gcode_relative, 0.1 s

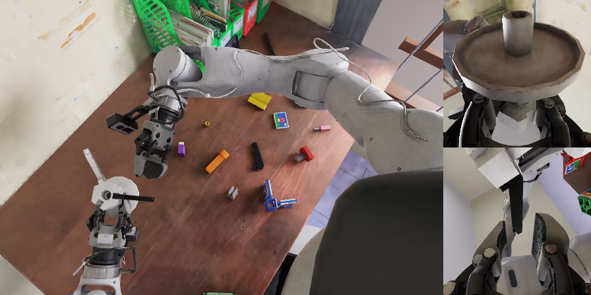R 449 -126 282, -1 97 -25, -38 -24 -90, 29. L 513 -65 224, 24 -96 16, 96 26 10, 28. Camera 229 -14 903, 12 -34 -93, -94 -34 0

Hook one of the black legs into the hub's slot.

T1 G91 G1 X0.3 Y-1.1 Z0.5 A0.0 B0.0 C0.0 S30.4
T2 G91 G1 X0.0 Y0.0 Z0.0 A0.0 B0.0 C0.0 S0.0
